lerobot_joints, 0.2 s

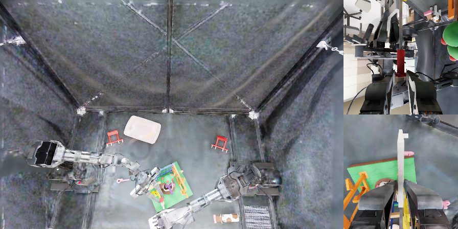R joints 27 34 -40 -6 96 -82, -203 0 182, 8 3 -100, -30 95 0, 8. L joints 0 -11 26 -79 38 91, -142 23 319, -64 -70 -30, 74 -67 -2, 19. Camera -197 -1 1249, 44 -2 -90, 2 -100 3
{"right_j1.pos": 26.6, "right_j2.pos": 33.7, "right_j3.pos": -40.4, "right_j4.pos": -5.5, "right_j5.pos": 96.4, "right_j6.pos": -82.1, "right_grip.pos": 12, "left_j1.pos": -0.3, "left_j2.pos": -11.1, "left_j3.pos": 25.9, "left_j4.pos": -79.1, "left_j5.pos": 38.4, "left_j6.pos": 90.8, "left_grip.pos": 29}

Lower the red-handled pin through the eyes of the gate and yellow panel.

{"right_j1.pos": 26.6, "right_j2.pos": 33.7, "right_j3.pos": -40.4, "right_j4.pos": -5.5, "right_j5.pos": 96.4, "right_j6.pos": -82.1, "right_grip.pos": 0, "left_j1.pos": -0.4, "left_j2.pos": -10.9, "left_j3.pos": 26.9, "left_j4.pos": -80.8, "left_j5.pos": 37.9, "left_j6.pos": 92.6, "left_grip.pos": 0}
